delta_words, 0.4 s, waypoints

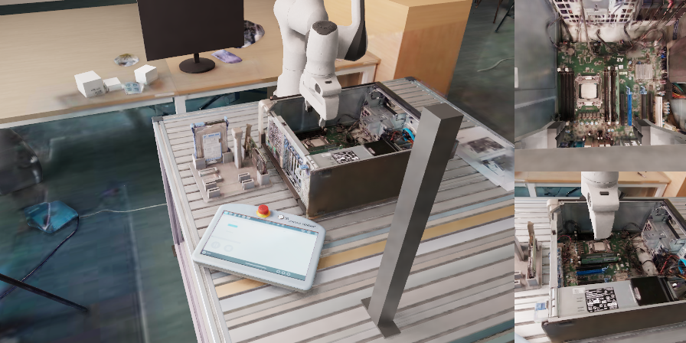R 185 651 1155, 0 100 2, 32 2 -95, 78. Camera 812, 0 60 80, 100 0 0

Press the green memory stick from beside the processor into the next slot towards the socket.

R right 4 up 3 near 4 tipnear 1 close 1
